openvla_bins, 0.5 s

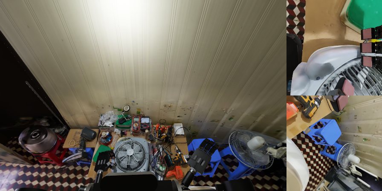R 425 466 1099, -5 -42 90, 100 -3 4, 117, tips -37 85 167, 68 210 227, 66 238 202, 64 257 170. L -279 626 1329, 85 -21 48, 50 7 -86, 69, tips -25 -98 158, -14 -168 178, -21 -188 152, -21 -208 124. Camera 1521, -1 -69 -73

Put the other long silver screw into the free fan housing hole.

128 128 128 128 128 128 255 128 128 128 128 128 128 128 128 128 128 128 128 128 131 126 128 128 128 146 128 128 128 128 128 128 130 126 129 128 127 128
